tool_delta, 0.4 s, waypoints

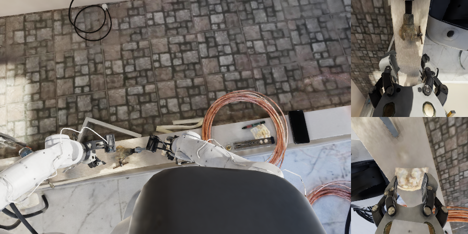R -30 1178 148, -33 94 9, 26 0 96, 66. L -306 1064 107, 30 95 6, 21 0 -98, 60. Camera 1194, 0 97 24, 100 0 0

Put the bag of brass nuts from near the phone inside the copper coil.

R500500500500500500446 L500500500500500500501
